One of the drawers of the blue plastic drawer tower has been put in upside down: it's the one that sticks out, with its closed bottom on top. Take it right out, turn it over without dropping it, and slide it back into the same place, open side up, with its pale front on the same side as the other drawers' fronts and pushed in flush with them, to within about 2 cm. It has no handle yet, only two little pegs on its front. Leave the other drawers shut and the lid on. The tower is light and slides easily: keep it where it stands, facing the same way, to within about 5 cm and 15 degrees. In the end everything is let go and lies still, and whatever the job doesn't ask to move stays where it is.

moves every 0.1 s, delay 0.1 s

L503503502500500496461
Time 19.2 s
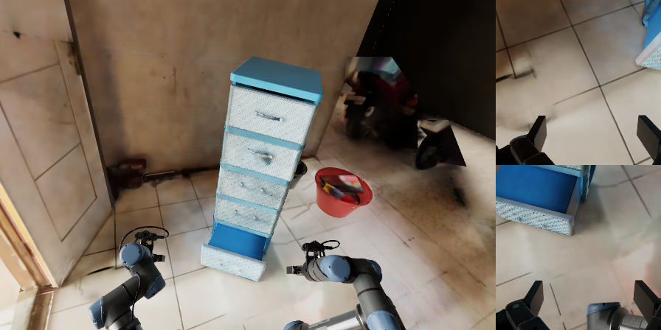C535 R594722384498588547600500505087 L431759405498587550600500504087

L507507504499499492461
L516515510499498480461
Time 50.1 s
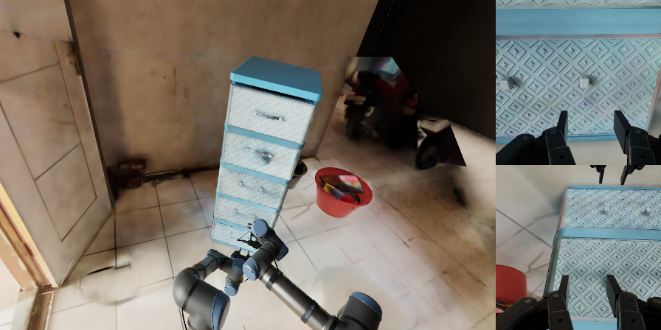C535 R563757463519577561403506524039 L553829478527522594596499473048

done
